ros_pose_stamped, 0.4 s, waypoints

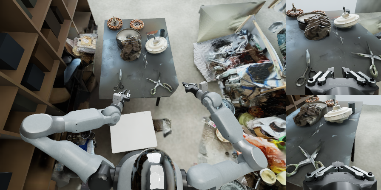R 616 -222 137, 67 41 -62, 45 -89 -10, 0. L 526 163 154, 78 -19 -60, -21 -98 4, 21. Camera 65 36 1211, 38 2 -92, 6 -100 0
right_pose: {position: {x: 0.6164, y: -0.2221, z: 0.1371}, orientation: {x: -0.880, y: -0.185, z: -0.414, w: 0.145}}
right_gripper: {position: 0.0000}
left_pose: {position: {x: 0.5259, y: 0.1635, z: 0.1539}, orientation: {x: 0.890, y: -0.084, z: 0.443, w: 0.064}}
left_gripper: {position: 0.0208}

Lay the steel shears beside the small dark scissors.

right_pose: {position: {x: 0.6513, y: -0.1656, z: 0.0861}, orientation: {x: -0.919, y: -0.251, z: -0.226, w: 0.203}}
left_pose: {position: {x: 0.5271, y: 0.0395, z: 0.0887}, orientation: {x: 0.905, y: -0.039, z: 0.417, w: 0.068}}
left_gripper: {position: 0.0204}
